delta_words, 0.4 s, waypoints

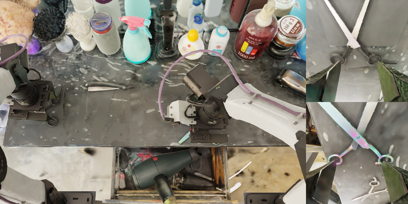R 140 828 221, -12 99 -2, -1 1 100, 83. L -352 824 278, -14 99 1, 3 0 100, 64. Camera 848, -4 94 33, 100 4 0

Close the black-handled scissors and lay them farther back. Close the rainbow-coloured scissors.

R left 2 down 8 away 3 tipaway 0 open 1 L right 1 down 11 near 3 tipnear 1 open 1
